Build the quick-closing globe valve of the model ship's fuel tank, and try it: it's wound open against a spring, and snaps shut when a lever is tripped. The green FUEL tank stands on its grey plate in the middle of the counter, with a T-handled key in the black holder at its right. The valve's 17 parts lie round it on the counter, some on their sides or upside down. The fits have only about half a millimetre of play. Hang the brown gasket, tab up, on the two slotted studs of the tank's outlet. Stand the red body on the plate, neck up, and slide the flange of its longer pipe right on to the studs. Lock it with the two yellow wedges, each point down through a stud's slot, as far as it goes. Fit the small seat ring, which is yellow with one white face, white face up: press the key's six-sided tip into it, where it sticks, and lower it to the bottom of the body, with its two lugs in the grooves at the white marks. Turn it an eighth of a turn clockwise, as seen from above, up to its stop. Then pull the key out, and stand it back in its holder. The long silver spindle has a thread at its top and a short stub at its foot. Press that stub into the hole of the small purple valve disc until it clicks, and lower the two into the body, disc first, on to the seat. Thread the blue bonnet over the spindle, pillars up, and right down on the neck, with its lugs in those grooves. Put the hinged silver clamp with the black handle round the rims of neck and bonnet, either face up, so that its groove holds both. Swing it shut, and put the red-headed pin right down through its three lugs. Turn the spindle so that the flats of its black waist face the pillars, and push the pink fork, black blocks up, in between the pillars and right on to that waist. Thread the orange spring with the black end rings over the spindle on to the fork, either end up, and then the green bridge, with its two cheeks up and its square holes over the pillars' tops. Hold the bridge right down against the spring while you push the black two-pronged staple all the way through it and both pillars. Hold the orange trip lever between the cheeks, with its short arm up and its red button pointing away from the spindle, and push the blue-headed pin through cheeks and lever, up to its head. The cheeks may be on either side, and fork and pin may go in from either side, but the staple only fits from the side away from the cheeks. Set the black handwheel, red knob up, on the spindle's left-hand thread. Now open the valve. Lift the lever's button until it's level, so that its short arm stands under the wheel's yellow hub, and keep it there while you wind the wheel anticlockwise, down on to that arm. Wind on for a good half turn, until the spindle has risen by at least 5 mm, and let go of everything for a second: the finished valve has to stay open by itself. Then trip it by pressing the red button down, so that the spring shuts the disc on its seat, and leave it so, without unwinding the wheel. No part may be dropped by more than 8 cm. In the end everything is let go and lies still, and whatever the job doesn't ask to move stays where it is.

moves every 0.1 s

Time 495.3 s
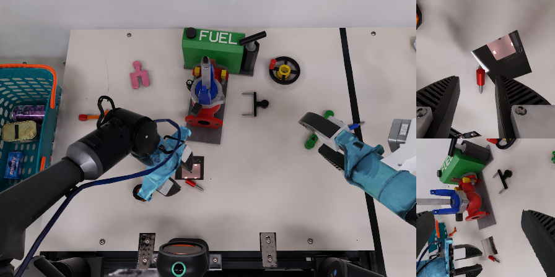C573 R542630288457559568556577470094 L479671275523596487551500586039

L507513498
L507511497
L506508497
L506508497
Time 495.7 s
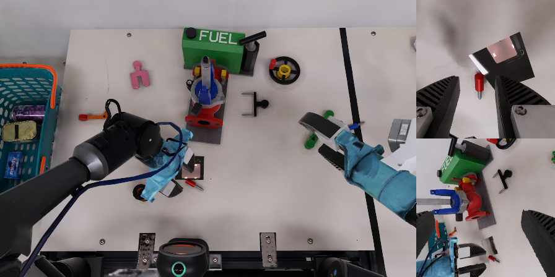C573 R542630288457559568556577470094 L479674274523596487551500586039

L506509497
L506509497
L506510496
L506510496
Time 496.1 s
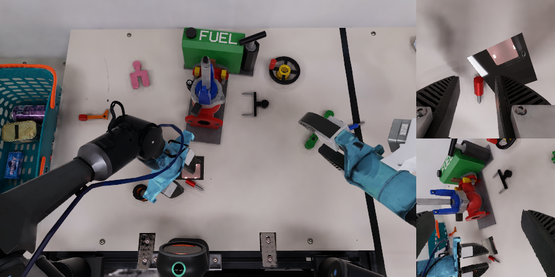C573 R542630288457559568556577470094 L480676274523596487551500586039

L506509497
L505507497
L504504498
L504502498
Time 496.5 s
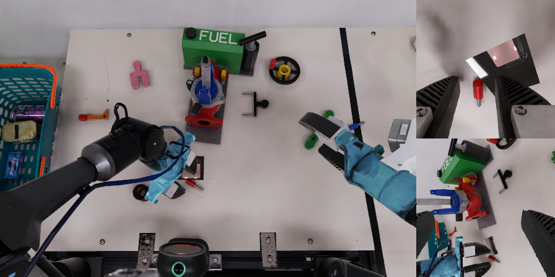C573 R542630288457559568556577470094 L480678274523596487551500586039

L504502498
L504502498
L504502498
L503501498
L502501498
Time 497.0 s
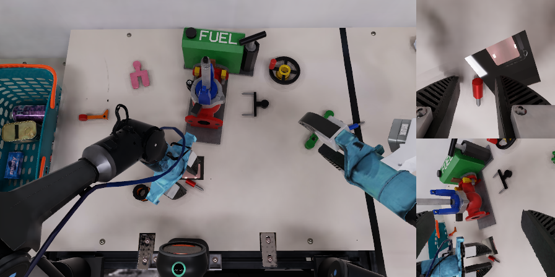C573 R542630288457559568556577470094 L481678273524596487551499586039

hold
hold
hold
hold
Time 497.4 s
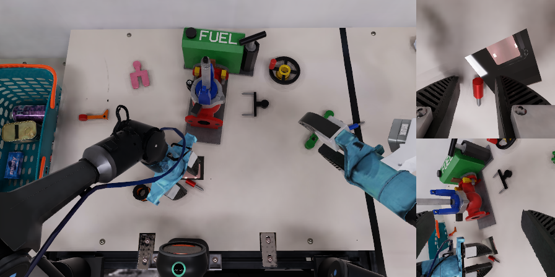C573 R542630288457559568556577470094 L481678273524596487551499586039

L499500500500500500461
L499500500500500500461
L500500500500500500475
L500500501500500500489
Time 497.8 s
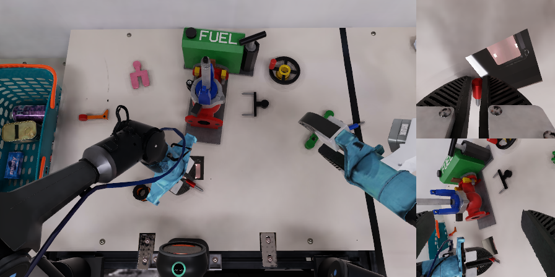C573 R542630288457559568556577470094 L481678273524596487551499586011

L500500501500500500489
L500500501500500500489
L500500501
L500499501
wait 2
L500490500
L500481500
L498468498502500499490
L494457494503500498490
L486453491508500496490
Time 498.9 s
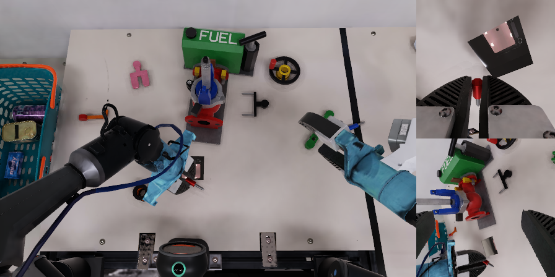C573 R542630288457559568556577470094 L482669273527596490551495586011

L479453489512501495490
L476468506517501497490
L475483523519501501490
L481495524515501503490
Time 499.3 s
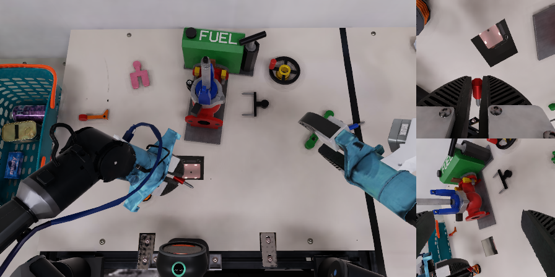C573 R542630288457559568556577470094 L476659274530595504551480583011

L483496532517502503490
L484495538519503504490
L486494534517503503490
L486492537518504504490
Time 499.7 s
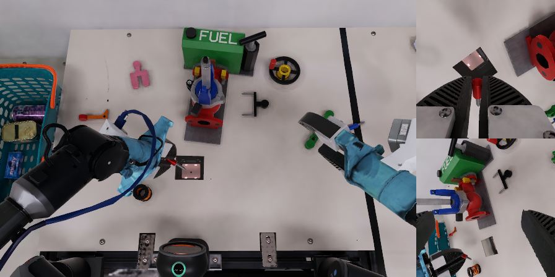C573 R542630288457559568556577470094 L472659284528594519554468578011

L486491540519504504490
L488492534517504504490
L488490537518505505490
L488489539520506506490
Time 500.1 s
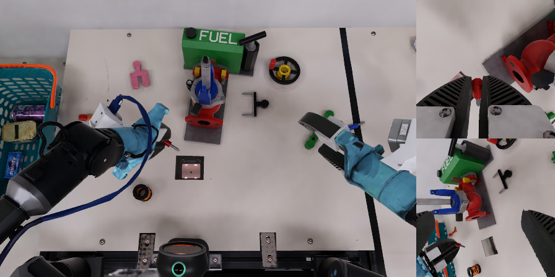C573 R542630288457559568556577470094 L468656295526590534559457569011

L490490532516505505490
L490489535517506505490
L490488538519507506490
L493489530515506505490
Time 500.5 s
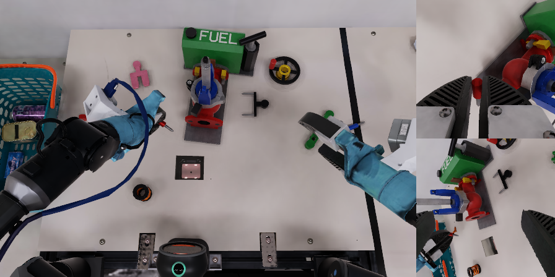C573 R542630288457559568556577470094 L466653306524584548565449557011

L494487531516507506490
L494485533518509506490
L496481539521511507490
L498478540522513508490
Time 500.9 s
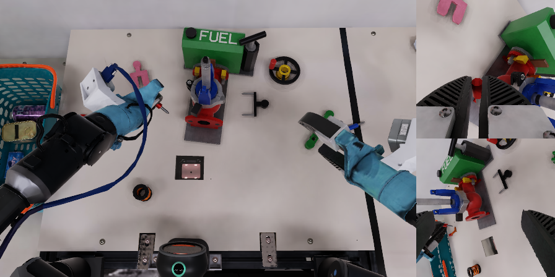C573 R542630288457559568556577470094 L464650316524576560572445541011

L500478537522514508490
L502476535522514508490
L503474534522514509490
L503473533522514509490
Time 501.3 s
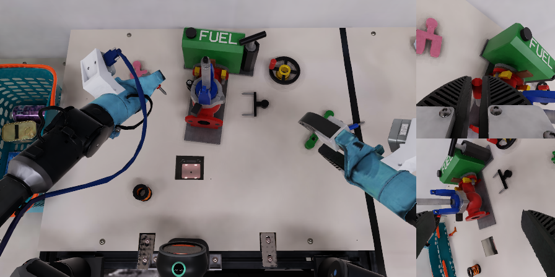C573 R542630288457559568556577470094 L464646326528565571581445519011

L505473530522514509490
L507472528522515509490
L510474523521516508490
L512475520520517508490
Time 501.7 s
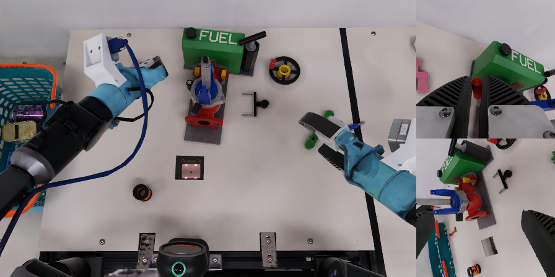C573 R542630288457559568556577470094 L465640334533552579588453495011

L515477515519519508490
L517479511517519508490
L517480509517519508490
L516479508518518507490
